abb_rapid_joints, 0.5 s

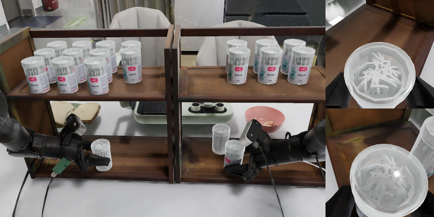R joints -6 114 -57 -93 -49 37, 412 -160 56, 42 72 -56, 90 -43 12, 52. L joints 12 117 -59 96 -59 -42, 416 212 63, 43 -75 -50, -87 -50 0, 49. Camera -249 -31 604, 86 8 -50, 7 -100 -3
T_ROB_R: MoveAbsJ [-6.2,113.7,-57.1,-92.6,-49.1,37.0], vmax, fine, tool0;
T_ROB_R: g_MoveTo 52.0;
T_ROB_L: MoveAbsJ [12.1,117.1,-59.2,96.2,-58.9,-42.2], vmax, fine, tool0;
T_ROB_L: g_MoveTo 48.9;

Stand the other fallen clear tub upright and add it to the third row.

T_ROB_R: MoveAbsJ [-6.2,113.7,-57.2,-92.6,-49.1,37.0], vmax, fine, tool0;
T_ROB_R: g_MoveTo 40.9;
T_ROB_L: MoveAbsJ [10.1,108.7,-48.0,73.6,-52.5,-33.4], vmax, fine, tool0;
T_ROB_L: g_MoveTo 38.6;
